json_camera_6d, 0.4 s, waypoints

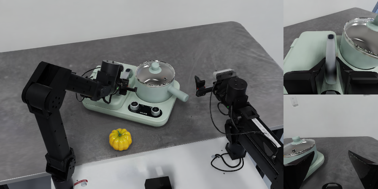R 247 -70 1244, -38 -57 72, 92 -21 33, 88. L -80 -41 1294, 27 -13 96, 95 23 -23, 23. Camera 963, 0 -73 -68
{"right": {"position": [0.247, -0.070, 1.244], "rotation": [0.038, -0.793, -0.607, 0.923, -0.205, 0.326], "gripper": 0.088}, "left": {"position": [-0.080, -0.041, 1.294], "rotation": [0.190, -0.965, -0.180, 0.945, 0.229, -0.233], "gripper": 0.023}}

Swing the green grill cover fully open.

{"right": {"position": [0.247, -0.070, 1.244], "rotation": [0.038, -0.793, -0.607, 0.923, -0.205, 0.326], "gripper": 0.088}, "left": {"position": [-0.088, -0.060, 1.281], "rotation": [0.092, -0.984, -0.153, 0.938, 0.137, -0.319], "gripper": 0.000}}
